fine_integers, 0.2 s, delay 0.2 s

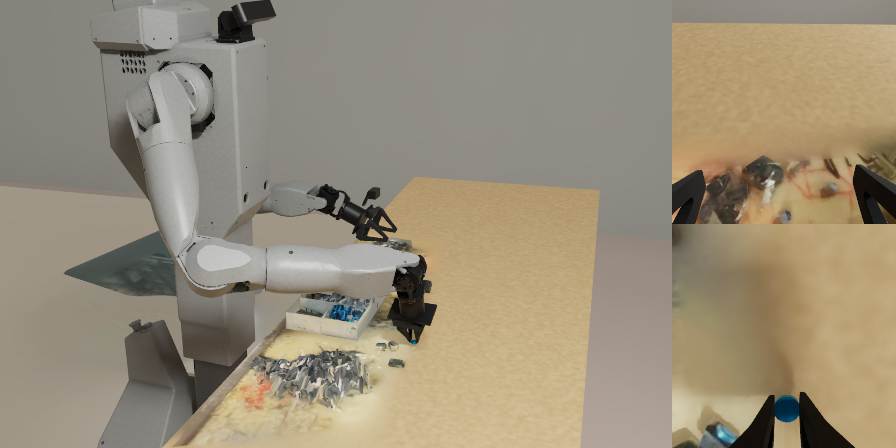R 614 -142 24, 0 33 -95, 100 -2 0, 15. L 437 236 131, 92 -2 -38, -2 -100 2, 89. Camera 973 -1651 874, -33 88 -34, 94 35 0
61416,-14216,2380,-20588,-20252,-3414,1512,43686,23623,13133,25905,-48,17366,8940

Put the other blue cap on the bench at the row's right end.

61611,-14314,1378,-20602,-20294,-3479,0,43671,23622,13117,25908,-48,17361,8921
